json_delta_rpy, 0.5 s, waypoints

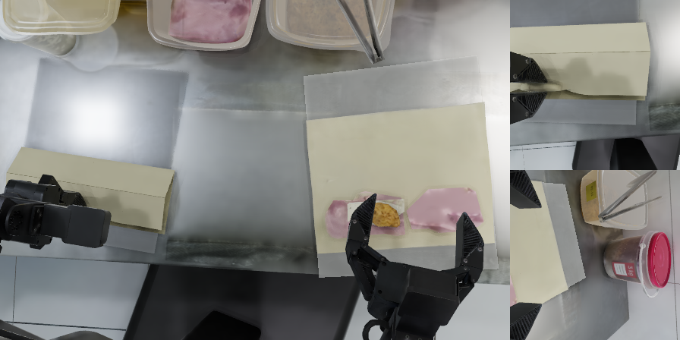R 272 -225 149, 82 12 -57, 14 -99 0, 103. L 78 241 39, 0 1 -100, -98 -20 0, 10. Camera 228 -123 878, 1 14 -99, 35 -93 -13

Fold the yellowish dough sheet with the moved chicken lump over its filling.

{"left": {"position": {"x": -2.9, "y": -2.0, "z": -9.9}, "rotation": {"roll": -0.1, "pitch": -0.1, "yaw": 0.0}, "grip": 0.08}}
